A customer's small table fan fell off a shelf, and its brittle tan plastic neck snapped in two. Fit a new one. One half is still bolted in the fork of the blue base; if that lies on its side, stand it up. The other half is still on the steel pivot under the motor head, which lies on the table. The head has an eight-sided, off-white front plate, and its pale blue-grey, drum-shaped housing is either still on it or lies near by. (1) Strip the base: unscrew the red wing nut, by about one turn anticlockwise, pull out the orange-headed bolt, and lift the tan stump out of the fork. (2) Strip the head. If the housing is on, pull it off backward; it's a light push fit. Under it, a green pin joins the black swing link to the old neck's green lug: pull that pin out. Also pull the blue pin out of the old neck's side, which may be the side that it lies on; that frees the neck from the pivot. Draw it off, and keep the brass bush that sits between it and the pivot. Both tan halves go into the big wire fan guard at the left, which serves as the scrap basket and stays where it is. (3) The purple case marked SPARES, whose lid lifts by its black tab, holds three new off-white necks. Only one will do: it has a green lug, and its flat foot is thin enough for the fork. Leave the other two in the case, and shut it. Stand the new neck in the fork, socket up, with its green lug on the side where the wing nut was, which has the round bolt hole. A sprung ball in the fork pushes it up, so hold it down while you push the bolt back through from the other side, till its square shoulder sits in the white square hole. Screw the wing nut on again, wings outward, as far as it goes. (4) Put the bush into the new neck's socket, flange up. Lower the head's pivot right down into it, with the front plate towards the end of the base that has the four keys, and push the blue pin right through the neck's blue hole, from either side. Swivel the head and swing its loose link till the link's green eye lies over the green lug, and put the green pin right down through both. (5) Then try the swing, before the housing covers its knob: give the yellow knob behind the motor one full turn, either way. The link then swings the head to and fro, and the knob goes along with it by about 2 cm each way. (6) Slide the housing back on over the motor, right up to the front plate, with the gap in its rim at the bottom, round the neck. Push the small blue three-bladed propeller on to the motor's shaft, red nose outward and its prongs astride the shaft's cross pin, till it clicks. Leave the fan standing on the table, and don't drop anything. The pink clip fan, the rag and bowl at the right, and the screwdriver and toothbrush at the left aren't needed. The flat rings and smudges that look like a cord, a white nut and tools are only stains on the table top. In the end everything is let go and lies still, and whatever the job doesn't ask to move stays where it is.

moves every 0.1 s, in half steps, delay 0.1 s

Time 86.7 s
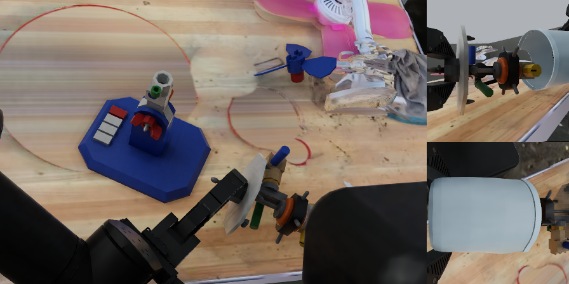C557 R617701334454589509530506595096e673634247 L553692353565513575484599497034e458615312

R572482570505540507490 L506484520436498510490
R538488587504546509490 L511472531430496509490
R501494595504552509490 L514468536431496507490
R453504588505536505490 L510472537432498509490
